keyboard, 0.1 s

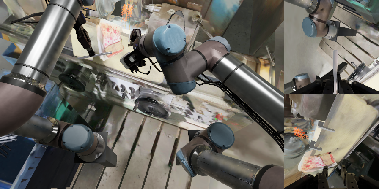R -44 552 489, -38 74 55, 14 63 -76, 32. L -216 573 493, 32 81 -50, -18 57 80, 8. Camera 998, 0 89 46, 100 1 0

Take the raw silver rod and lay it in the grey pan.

L> d10 w2 x8
